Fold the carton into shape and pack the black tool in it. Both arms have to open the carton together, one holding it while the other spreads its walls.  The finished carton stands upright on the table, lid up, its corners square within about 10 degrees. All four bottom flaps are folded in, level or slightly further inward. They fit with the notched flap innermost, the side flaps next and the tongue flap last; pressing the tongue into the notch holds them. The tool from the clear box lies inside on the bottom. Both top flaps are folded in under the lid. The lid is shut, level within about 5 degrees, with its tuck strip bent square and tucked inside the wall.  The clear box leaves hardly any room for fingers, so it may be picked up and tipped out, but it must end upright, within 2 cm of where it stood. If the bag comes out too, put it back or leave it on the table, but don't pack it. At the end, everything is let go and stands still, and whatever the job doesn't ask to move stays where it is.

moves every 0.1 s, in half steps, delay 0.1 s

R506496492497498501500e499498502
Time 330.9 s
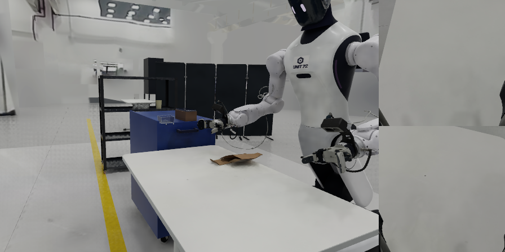C510 R518560577417518447445483582116e635529652 L598561435411521459462517591116e723527495

R524488469489492499500e497494510
R550480440479486497500e492488521
R578474418470480492500e488482530
R604476406463476484500e487476536
R626480411460476478500e484472541
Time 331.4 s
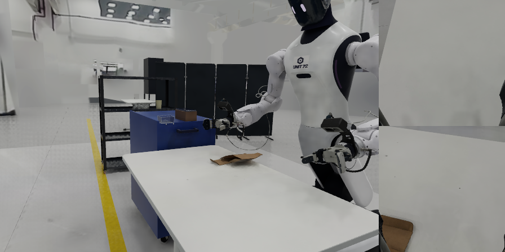C510 R529555565423511437436501577116e633526656 L598561435411521459462517591116e723527495

R644488421460478469500e481466544
R654502440464482460500e480462546
R656516463468486453500e478460545
R654530487475492447500e477458542
R646540507485496444500e479456539
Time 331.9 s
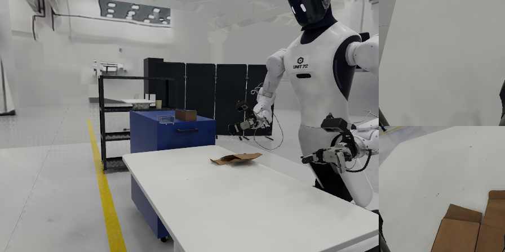C510 R564554550435509424436548561116e628518666 L598561435411521459462517591116e723527495

R637544521493500445500e479458534
R620544532500502451500e480462528
R603540535503502457500e482468522
R578530532507504468500e488474516
R549516522504502482500e493484510
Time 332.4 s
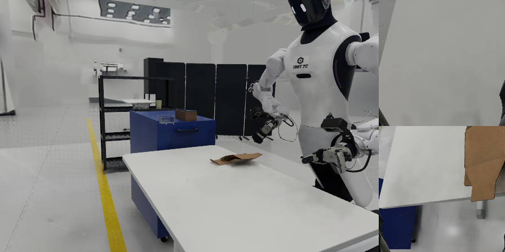C510 R593564557442533426465572560116e623509674 L598561435411521459462517591116e723527495

R522504509501500494500e496492504
R507502504
hold
hold
hold
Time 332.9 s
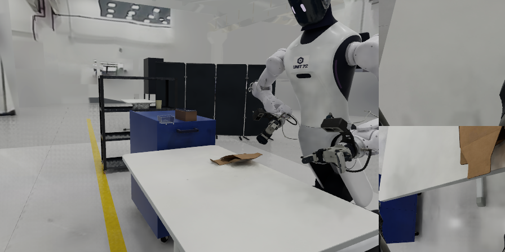C510 R597566559444537426469573561116e622507675 L598561435411521459462517591116e723527495

R500512496489504490484
R499522493478510480484
R496530494478514478473
R495530493476514477482
R495530493476514477473
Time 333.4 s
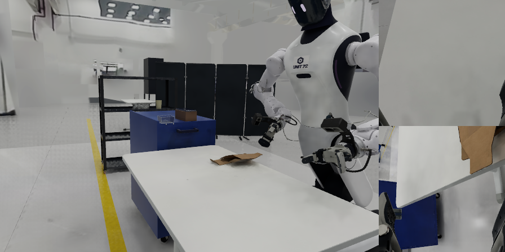C510 R598570557444534425484585551090e625510673 L598561435411521459462517591116e723527495

R496532494478512478482
R497532492477512480474
R495532491477514480482
R485538486478512478476
R477544480478510480485
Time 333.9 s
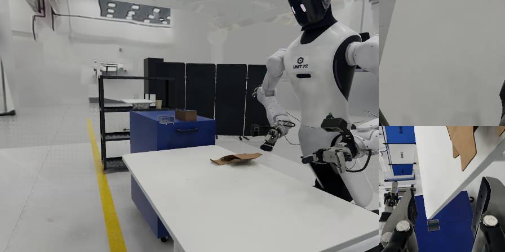C510 R597578555441529424508595531050e629516668 L598561435411521459462517591116e723527495

R466534479487506489492
R467522477496504496500
R468510480
R480506486
R483504489
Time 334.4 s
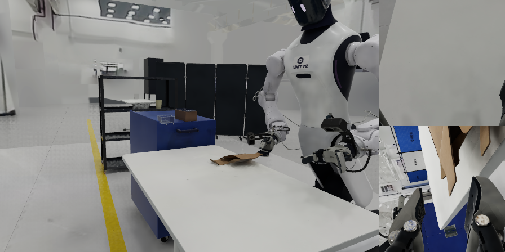C510 R590584550440528425517596522039e630521662 L598561435411521459462517591116e723527495

R485502490
R485502490
R487502491
R487502491
R485500490
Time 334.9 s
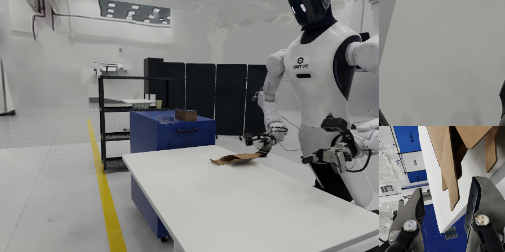C510 R587584548440528425517596522039e629523661 L598561435411521459462517591116e723527495

R488500492
R494500495498500499461
R499502497498500499461
R498502499500500500475
R498500499500500500495
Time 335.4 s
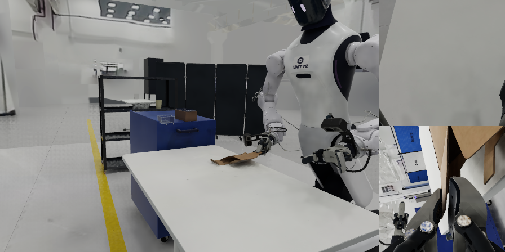C510 R585584547440528425517596522003e628524660 L598561435411521459462517591116e723527495

hold
hold
hold
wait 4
R499500502509490509500 L502496514504506500494
R497498501519478516500 L505490527508512502494
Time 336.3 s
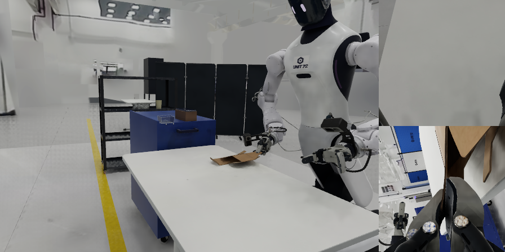C510 R585584547440527425517596522001e628524660 L598561435411521459462517591116e723527495

R496496503522474520500 L507488530508516502487
R496492503520474519500 L509488531509516500490
R498494504520474519500 L510488529509514500494
R496494503522474520500 L507488530510514503500
R496496503522476520500 L507488530510516503489
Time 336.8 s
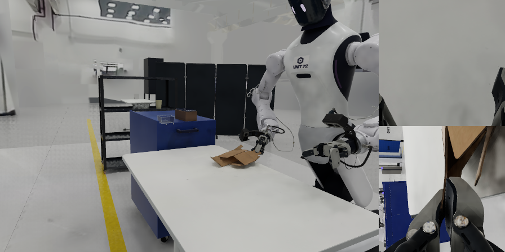C510 R584584548454534418493590542000e619519664 L599558444406523474475507597102e728523493

R497494501520476519500 L507488530509516500489
R497494501522474520500 L507488530509514500493
R496492503522474520500 L507488530508514502500
R496492503520474519500 L509488531508516502490
R496494503520474519500 L509488531509516500490
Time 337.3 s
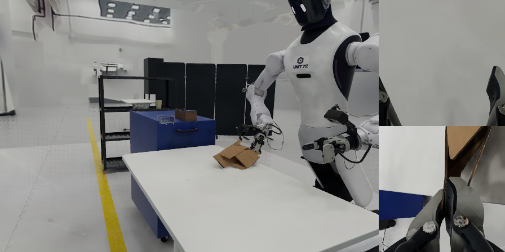C510 R583583548466544417467577554000e610514667 L601555452403523490489498599090e731520491

R496494503521474521500 L507488530509514500494
R496494503521474521500 L507488530510514503500
R496494503520474519500 L507488530510516503490
R495492502520474519500 L507490530509516500490
R495490502519474520500 L507490530509514500493
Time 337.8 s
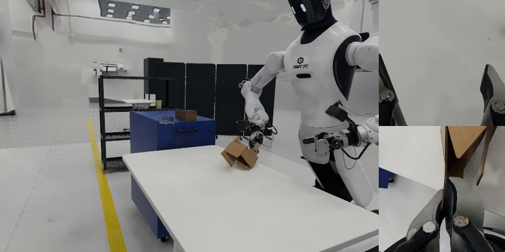C510 R582583549477555419441558556000e603509668 L602552461403521506503489599076e734517489

R495488502517472520500 L508488533509514500500
R495486502514472520500 L509488531509516500490
R494484499513470520500 L507488530508516502490
R496472496503468517500 L507490530508516502494
R491458491493466514500 L506492532511516501500
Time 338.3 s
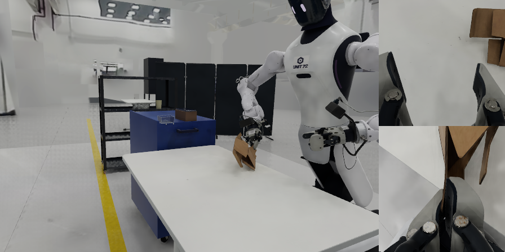C510 R581579549488562422419539544000e596504667 L604549469404519521517480597064e735514485

R490456493491466513500 L506492532511514501490
R485456495491468513500 L506492532509514500490
R483458494491468513500 L508490533509516500493
R483458494489466513500 L508488533510516503500
R484458492489466513500 L506488532510516503489e497480465
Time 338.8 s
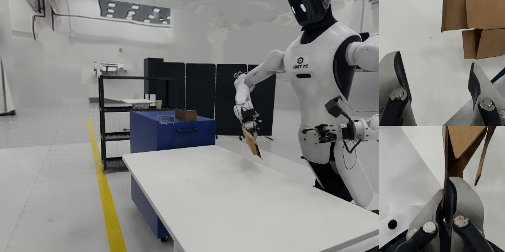C510 R581568546508554416406533512000e591499668 L606546477408515536531472591053e735512481

R481458493490468515500 L505490531509516500490e496474458
R484456492488468514500 L506492532509516500494
R484456492489468513500 L508490533511516501500
R485456490489468513500 L506490532511516501490
R484454488489468513500 L506490532508516502490e490478462
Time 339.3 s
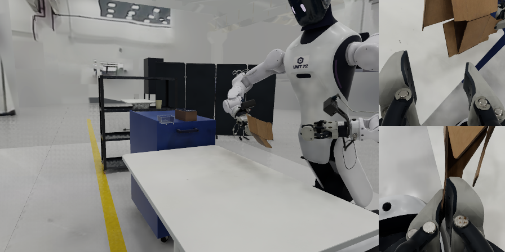C510 R579558544527548417404523482000e587498665 L608543485413510548542464583044e734509475

R484456488489468513500 L506490532508514502494e487474458
R484454488487468513500 L508492533509516500500
R488472492492482507500 L504496520504510500500
R488476492495484506500 L502496514504508500489
R496476496494478508500e474492476 L505494518506510501489e487482471
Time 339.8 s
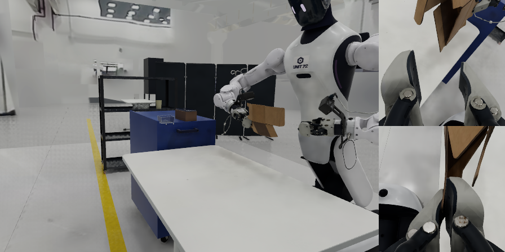C510 R576547542546544423412511454000e582499659 L609540493420505560553459574032e731505468

R491472491492480507500e464474478 L504494520506510501493e485478466
R495484497496488503500 L503500513501506498500
R494490499498492504500 L502498510503504499500
R497490501498490504500 L502496510504504502500
R496488500497488505500 L504496511502506501500e488486479
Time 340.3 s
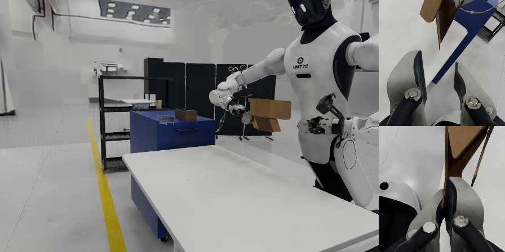C510 R575542540554542427418504442000e575495654 L610539496424502564557456569024e729503464

R495488502497488505500 L502496510503506499500e486480473
R495488502498488504500 L504498511503506499500
R496488500498488504500 L503498513504504502500
R498494499500494504500 L501500507
L499500502e493490488
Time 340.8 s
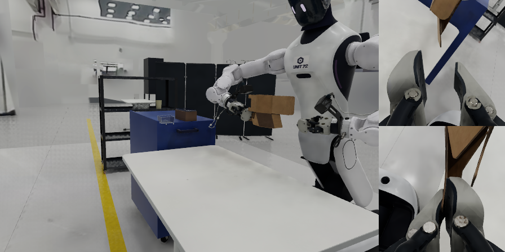C510 R575539540559542431424500434000e568485650 L611538499426500568560455566024e727501461

R501502503 Le494488486
hold
hold
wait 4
L473498514500506500500
L448498528500510500500
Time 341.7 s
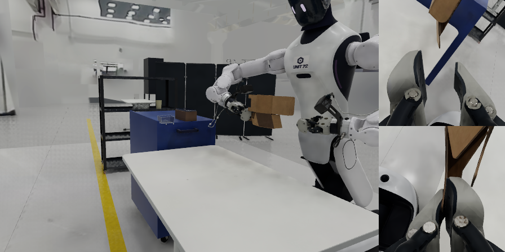C510 R574539540559543432425500434000e568484650 L611538499426499568560455566024e727500460

L455492524503508504500
L455494527503506504491
L447500536502506501491e451532496
L448496541502504501495e453528497
L460498540
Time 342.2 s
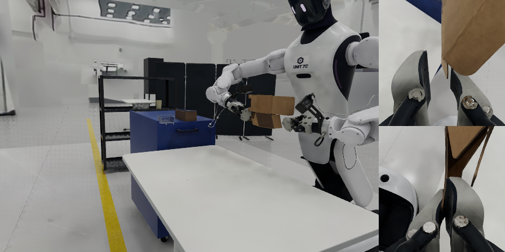C510 R574539540559543432425500434000e568484650 L598538507431499572565454561016e716510460

L478498527
L481496520502500501493
L477500520500500500493
L485498517
L487498513e486500493
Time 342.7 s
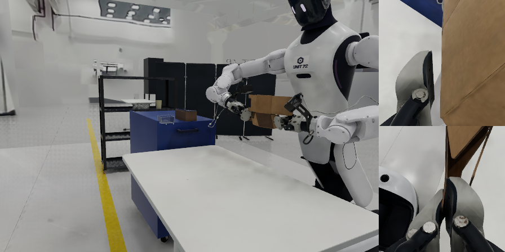C510 R574539540559543432425500434000e568484650 L591538513431499573565454561009e710515461

L486500515e484500492
L488500514
L493500510
L493500510
L492500512
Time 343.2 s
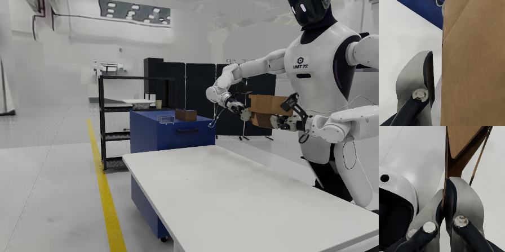C510 R574539540559543432425500434000e568484650 L589538516431499573565454561008e707515461

L491500513
L489500513
L494500508500500500491
L498498504500500500491e495496493
Le496494494
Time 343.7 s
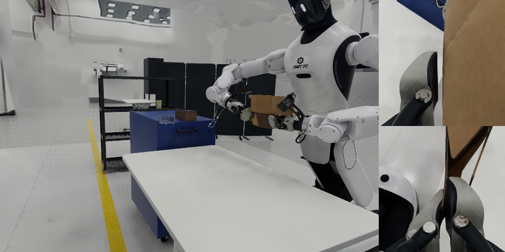C510 R574539540559543432425500434000e568484650 L587538518431499573565454561002e705517462

hold
hold
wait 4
R502500501 L496504498512500490499
R502500501500504500500 L491508496522500478499
R504500502 L490510493524502474499
